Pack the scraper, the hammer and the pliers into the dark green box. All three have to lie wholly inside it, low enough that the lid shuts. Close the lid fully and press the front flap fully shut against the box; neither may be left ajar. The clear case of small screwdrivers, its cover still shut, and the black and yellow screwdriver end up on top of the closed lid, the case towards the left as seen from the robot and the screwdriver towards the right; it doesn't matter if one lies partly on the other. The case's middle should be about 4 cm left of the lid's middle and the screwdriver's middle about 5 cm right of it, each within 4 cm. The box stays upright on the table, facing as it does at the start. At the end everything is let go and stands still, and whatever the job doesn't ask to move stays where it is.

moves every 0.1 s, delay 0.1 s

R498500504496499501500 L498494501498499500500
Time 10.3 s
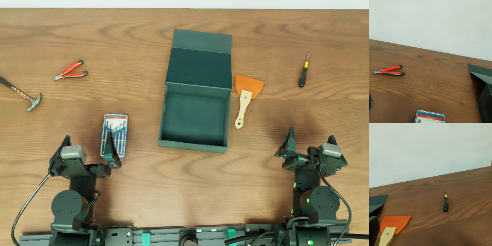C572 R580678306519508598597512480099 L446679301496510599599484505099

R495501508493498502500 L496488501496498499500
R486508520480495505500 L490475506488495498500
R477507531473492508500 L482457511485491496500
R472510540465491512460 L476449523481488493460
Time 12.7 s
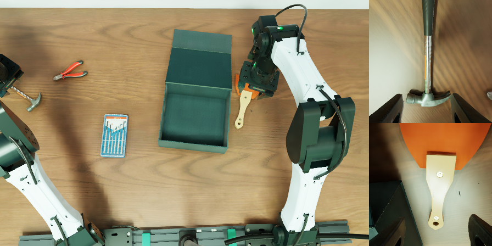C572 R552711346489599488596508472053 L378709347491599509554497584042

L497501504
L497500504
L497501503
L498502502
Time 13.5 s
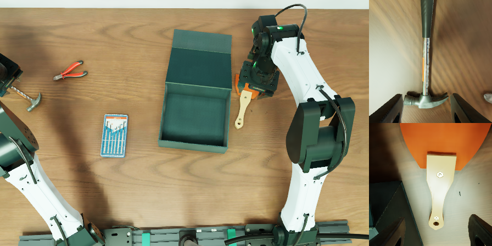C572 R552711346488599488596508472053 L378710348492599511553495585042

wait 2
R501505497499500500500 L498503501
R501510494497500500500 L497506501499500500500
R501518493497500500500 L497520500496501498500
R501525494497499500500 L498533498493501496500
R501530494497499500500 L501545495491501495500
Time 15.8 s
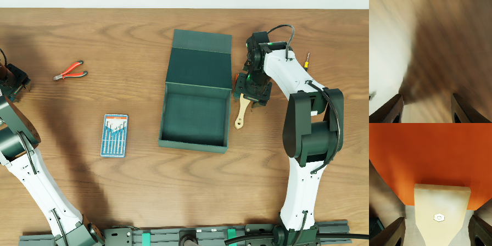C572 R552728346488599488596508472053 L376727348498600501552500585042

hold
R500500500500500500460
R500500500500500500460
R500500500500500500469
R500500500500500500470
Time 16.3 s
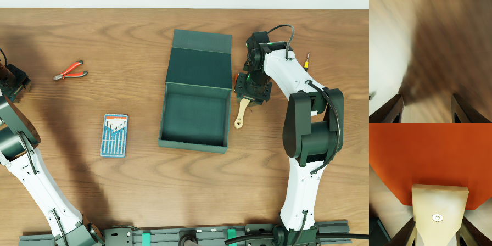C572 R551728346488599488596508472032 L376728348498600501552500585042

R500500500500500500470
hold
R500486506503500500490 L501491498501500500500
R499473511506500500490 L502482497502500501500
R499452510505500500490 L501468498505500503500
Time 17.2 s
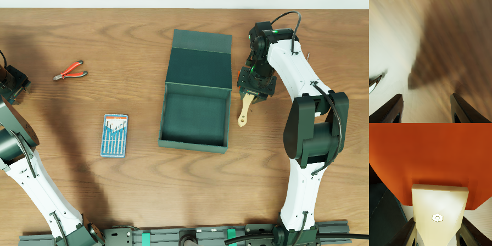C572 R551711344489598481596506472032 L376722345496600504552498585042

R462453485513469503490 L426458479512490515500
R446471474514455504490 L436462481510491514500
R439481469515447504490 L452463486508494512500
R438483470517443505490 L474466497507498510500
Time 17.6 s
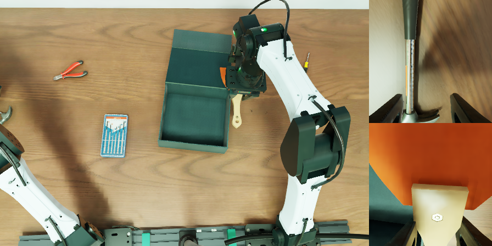C572 R537702338490599488599511504032 L358719338487599509543497590042

R438481470518442505490 L486468505506500508500
R448481475516450504490 L492469507506501506500
R458483480514457504490 L492469507506501506500
R478488490511473502490 L492469507506500506500
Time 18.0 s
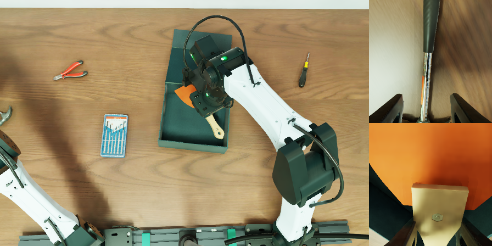C572 R515702327488599496581512558032 L355718336484598510542498591042

R492491496508484502490 L493469508506500506500
R501489500506493501490 L493472508505500506500
R502485502505496501490 L494480506504500504500
R502483504505498502490 L495490504502500503500
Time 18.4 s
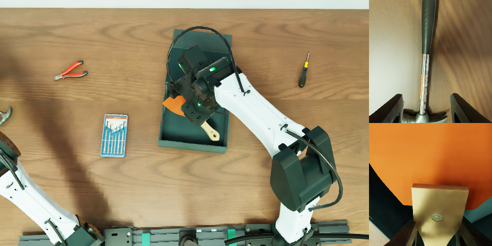C572 R510704323488599497569511571032 L354712337481597513543496590042

R502483504506498502490 L497497502
R502483504505499502490 L498499502
R502483504505499502490 L499499502
R502485503505499501490
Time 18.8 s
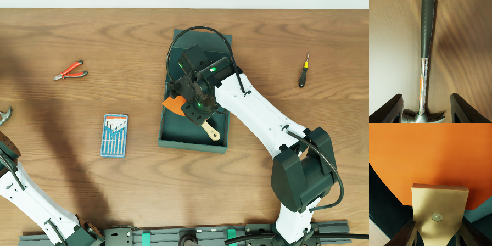C572 R510702324487599498568510572032 L353710338479597514543496590042

R501490503503499500490
R501496502 L500502500
R501499502 L500502500
R501499502 L500502500
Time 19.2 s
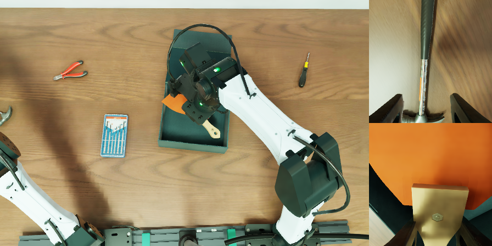C572 R510699324486599501567509574032 L353710338479597515543496590042

R500499502 L500502500
R500499502 L500502499
R499499502 L500503499
R499500502 L501503499
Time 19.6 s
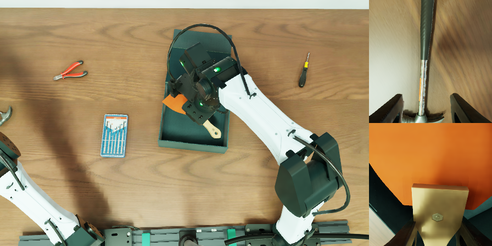C572 R511699324487599501567508574032 L353709338479597515543496590042

L501503499
L501503499
L501503499
L501503499
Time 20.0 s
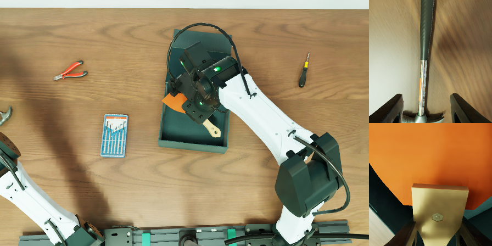C572 R510699324486599502567508574032 L353709338479597515543496590042

R501505499499501500490 L500506499497501497500
R503509498 L499509498495502495500
R504519496499502500490 L501519495492503493500
R506530494 L504535490490504490500
R513544486496502498490 L504550491492503492500
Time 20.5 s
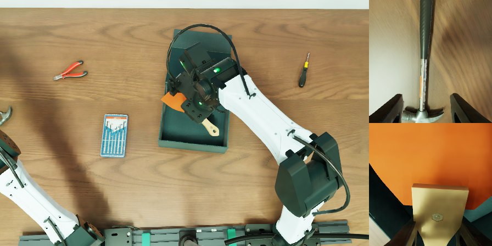C572 R510702325485599503567508574032 L353709338483598510545499589042

R517552482495502498490 L501555495496502495500
R514549486493502496490 L501552495497501496500
R508541491493502495490 L505550490496500494500
R502539497488501489490 L506539491496500494500
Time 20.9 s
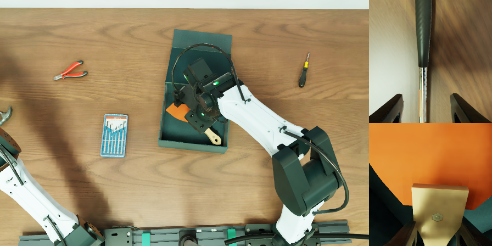C572 R513714323487599501568508573032 L352719339483598510547499588042

R502543496482501483490 L506531490496499494500
R500532500486501486490 L505524491496499495500
R497520502493501491490 L505522492497499495500
R497508500497501495490 L505522492497499495500
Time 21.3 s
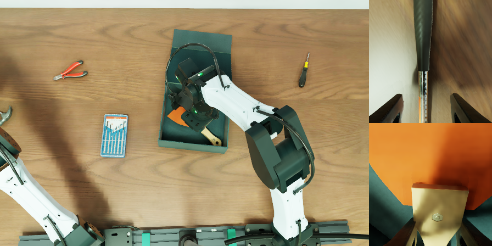C572 R514725323501599485569510571032 L352722339483598510547499588042

R497505499499501497490 L505522492497499495500
R499508496498501498490 L504519493497499496500
R500509494498501498490 L502513495498499497500
R500509494498501498490 L500505497
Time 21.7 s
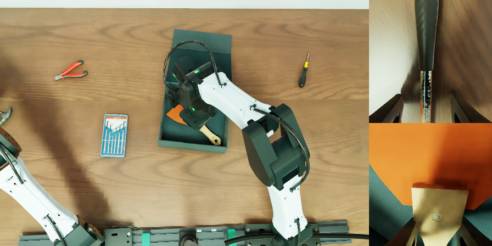C572 R513724324502599486569509571032 L353727337486599507547501588042

R500509494498501498490 L500502499
R500509494498501498490 L500502499
R501507495 L500502499
R502504496 L500502499
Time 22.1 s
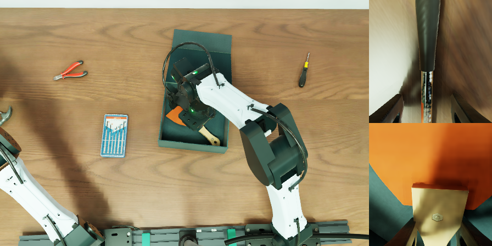C572 R513726323503599485570509571032 L353727337486599507547500588042

R502502497 L500502499
R502502497 L500502499
R502502497 L500502499
R501501498 L500502499
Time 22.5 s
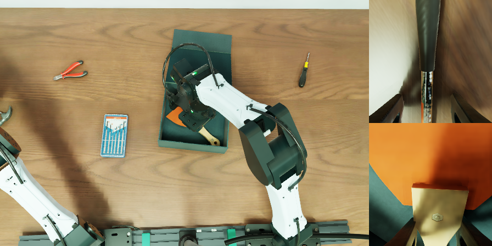C572 R513726323504599484570509570032 L353727337487599507547500588042

L500502499
L500502499
L500502499
R500500500500500500525 L500502499500500500460
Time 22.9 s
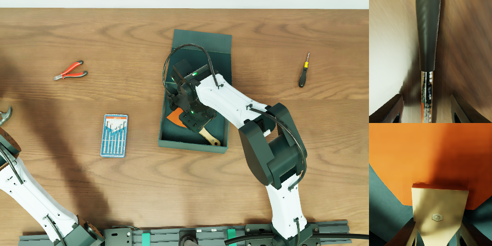C572 R513726322504599484571509570032 L353727337487599507547500588042

R500500500500500500525 L500502499500500500460
R500500500500500500520 L502502501500500499483
L504502503500501500493
L504502503500501500493
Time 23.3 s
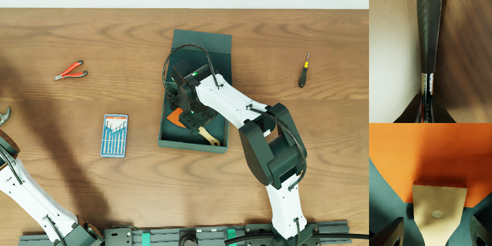C572 R513726322504599484571509570055 L352727336487599507546500589008

L504502502500501500493
R498488503501500501500 L510491502500505501493
R497477505503500502500 L516481502501509502493
R497456506503500502500 L539460498501524503493
R496435509505500503500 L562439498502538504493
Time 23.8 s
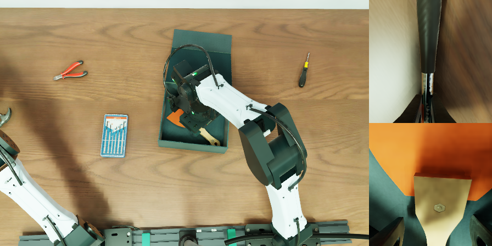C572 R515725321506598480571509570055 L354727335487599507549500587008

R509424521509506505500 L579417502505551505493
R523421529512511506500 L581398511512558506493
R547443535512519505500 L579404513514561506493
R566467538512525503500 L580422508513562504493
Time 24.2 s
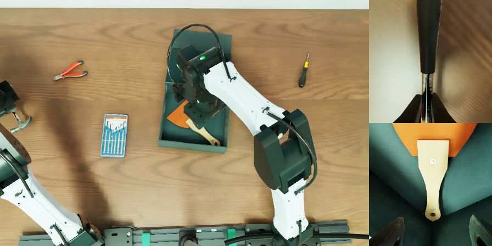C572 R519708323505598481575509566055 L380713332494599509583499556008

R574482542512528502500 L583451503508562502493
R575487543512529501500 L586469499505562500493
R573489543512528500500 L587473499506562500493
R573491542512528500500 L586470500508562499493
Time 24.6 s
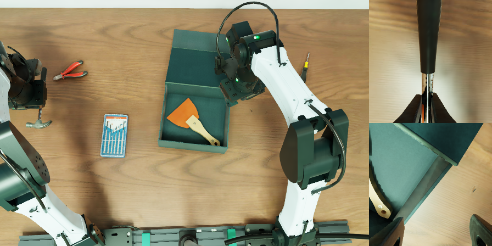C572 R543704338499600491591505541055 L408705333506599511600494499008

R574490542513528500500 L586467501511561498493
R575488543513529499500 L585468501512561497493
R576490543512529499500 L586471502512560495493
R576493542512529498500 L586473504511560494493
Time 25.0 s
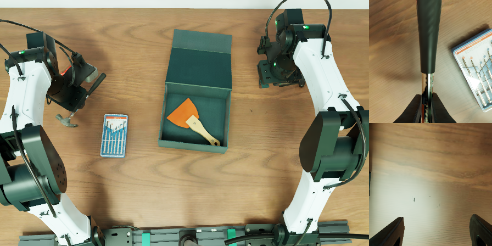C572 R567703351498600503599501511055 L436704332516599504580490441008

R575506541510529498500 L587474502512559492493
R575518540508529498500 L587474502513558490493
R560522532506524498500 L587477500512557489493
R545521523504518498500 L588478498510557488493
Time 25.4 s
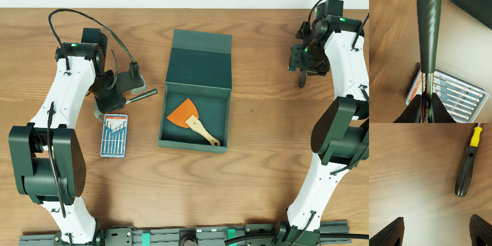C572 R591707364502599511598500481055 L465703330523597495532487406008

R525506515504511499500 L588477498511557486493
R514495513505506499500 L588476497511557484493
R508490510505503499500 L584479497509554483493
R508491509504502499500 L582482498508552483493
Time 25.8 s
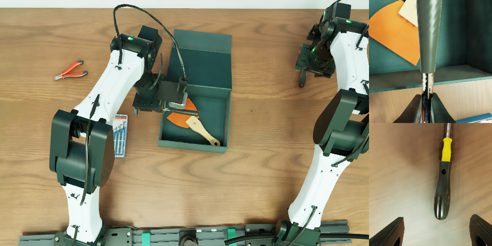C572 R598713367504599510596499471055 L492703326526595481474488404008

R508492508504502499500 L561487500506539485493
R508492508504502499500 L542489500505527488493
R507495505502502499500 L523484501505515490493
R506496503 L513478504506508491493
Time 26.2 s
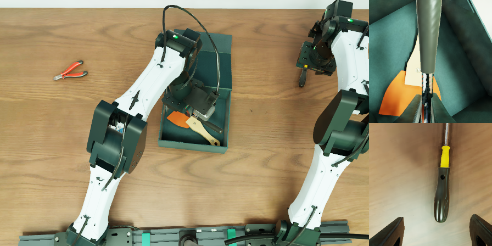C572 R599711369505599513595500470055 L509706324525592469439490421008

R503499501 L510475504506505492493
R501502498 L509476503505503493493
R500502498 L508476503505503493493
R499502498 L508477502504502494493
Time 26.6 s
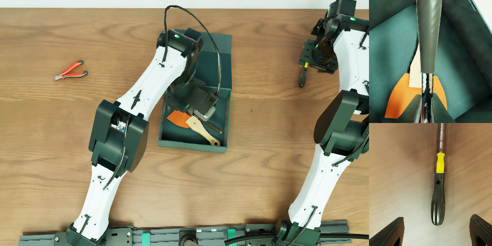C572 R600710370505599515595499468055 L510706325525592470436492424008

R500502498 L507479502504502494493
L505483502504501496493
L503486501503500497493
L501487501503500498493
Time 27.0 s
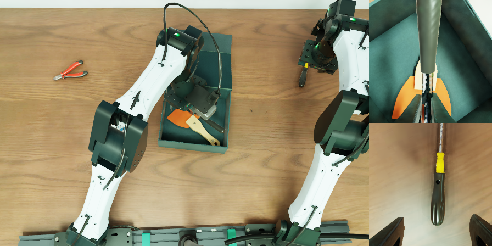C572 R600711369505599514595499468055 L511704325528591470434495425008

L501488501503500498493
L501491501
L500496501
hold
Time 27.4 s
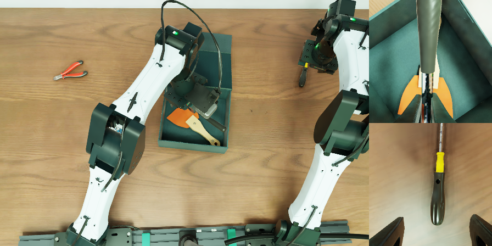C572 R600711369505599514595499468055 L512700326530591472434499425008

L499502500
L500502500
L500502500
L500502500
hold
L499502500
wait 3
L499507497498500501493
L498513494497500502493
L496525495497500502493
L495536497497500502493
